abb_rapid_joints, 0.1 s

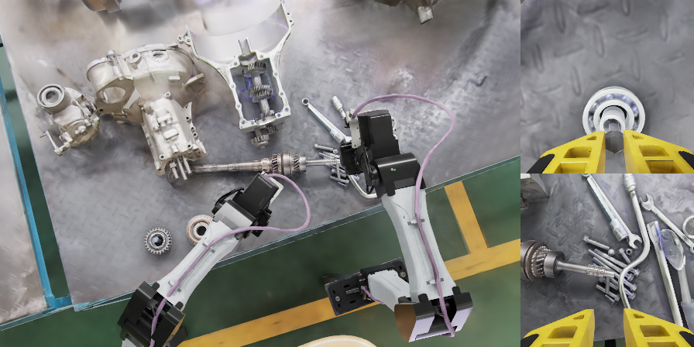R joints -7 77 73 -61 0 0, 307 -347 210, 41 -5 -91, -12 -99 0, 19. L joints -57 128 102 -49 0 -1, 272 -99 54, 15 -22 -97, -83 -56 0, 11. Camera 130 -64 1187, 20 -7 -98, -33 -94 0
T_ROB_R: MoveAbsJ [-7.3,77.0,72.6,-61.0,-0.2,-0.3], vmax, fine, tool0;
T_ROB_R: g_MoveTo 18.6;
T_ROB_L: MoveAbsJ [-56.9,127.7,102.2,-49.1,-0.2,-0.8], vmax, fine, tool0;
T_ROB_L: g_MoveTo 11.3;

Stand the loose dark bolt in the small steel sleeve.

T_ROB_R: g_MoveTo 17.8;
T_ROB_L: MoveAbsJ [-56.8,128.3,102.8,-48.5,0.0,-0.8], vmax, fine, tool0;
T_ROB_L: g_MoveTo 0.0;
